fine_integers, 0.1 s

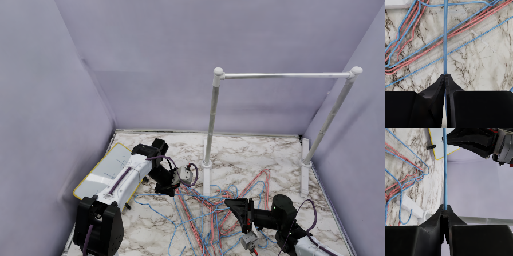R 263 -67 174, 19 97 -15, 18 12 98, 3. L 310 142 145, -14 -59 -79, -99 9 11, 3. Camera -47 62 896, 69 1 -72, 3 -100 1
26261,-6683,17428,4072,23332,20322,303,31044,14239,14543,17616,-18510,4726,344

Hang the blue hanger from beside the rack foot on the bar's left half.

26267,-6692,17467,4063,23286,20332,0,31055,14344,14531,17677,-18563,4657,2968
